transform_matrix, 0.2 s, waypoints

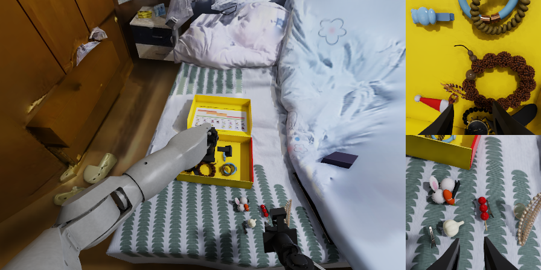R 329 -168 131, 71 2 -71, 9 -99 6, 24. L 628 38 85, 12 -2 -99, -99 11 -12, 39. Base. Camera 161 61 876, 60 -1 -80, -2 -100 -1
right matrix: 0.702 0.088 0.707 0.329 0.104 -0.994 0.020 -0.168 0.705 0.060 -0.707 0.131; gripper: 0.024
left matrix: -0.114 -0.987 0.117 0.628 -0.994 0.112 -0.021 0.038 0.007 -0.119 -0.993 0.085; gripper: 0.039
base: 0.000 0.000 0.000

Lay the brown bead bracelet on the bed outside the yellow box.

right matrix: 0.698 0.084 0.711 0.329 0.106 -0.994 0.013 -0.169 0.708 0.066 -0.703 0.131; gripper: 0.025
left matrix: -0.334 -0.935 0.115 0.627 -0.942 0.330 -0.054 0.034 0.013 -0.126 -0.992 0.080
